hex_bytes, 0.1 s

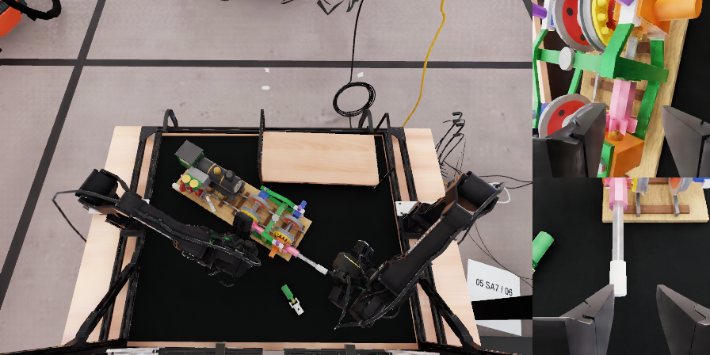R 183 939 143, -53 77 35, 53 -2 85, 28. L -53 953 234, 56 72 41, -29 63 -72, 36. Camera 1043, -1 91 41, 100 1 0

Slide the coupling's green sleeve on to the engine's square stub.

8228387C5800800800A7C80E8107F47D88017AE8CB
